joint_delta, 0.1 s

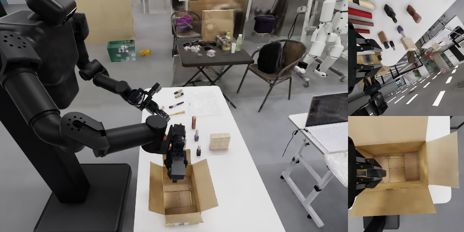R joints -54 -38 71 -74 -156 -34 -79, 498 -307 128, -5 -10 -99, -100 0 5, 20. L joints 3 18 -29 -100 72 9 8, 457 7 176, 79 -56 -26, -10 -53 84, 34. Camera 492 -793 860, 0 77 -64, 100 -1 0

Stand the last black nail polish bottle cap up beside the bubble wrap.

R492482492453503482491480 L494480492521496489483501
